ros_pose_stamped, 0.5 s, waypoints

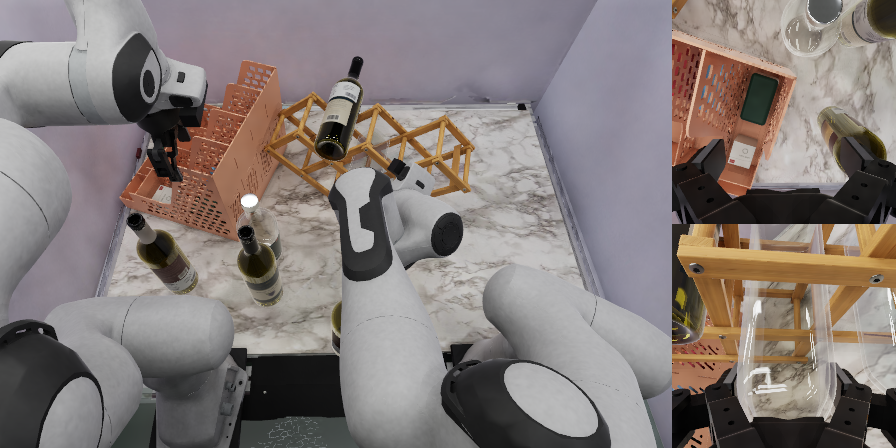R 367 -33 153, 69 34 -64, -20 -76 -62, 60. L 334 310 315, 1 0 -100, -100 0 -1, 85. Camera -165 40 935, 50 -2 -87, -2 -100 1
right_pose: {position: {x: 0.3670, y: -0.0326, z: 0.1531}, orientation: {x: -0.880, y: 0.215, z: -0.326, w: 0.271}}
right_gripper: {position: 0.0600}
left_pose: {position: {x: 0.3342, y: 0.3098, z: 0.3148}, orientation: {x: -0.705, y: 0.709, z: -0.003, w: 0.003}}
left_gripper: {position: 0.0850}

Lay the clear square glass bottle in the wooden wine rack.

right_pose: {position: {x: 0.3969, y: -0.0372, z: 0.1571}, orientation: {x: -0.875, y: 0.217, z: -0.334, w: 0.275}}
right_gripper: {position: 0.0199}
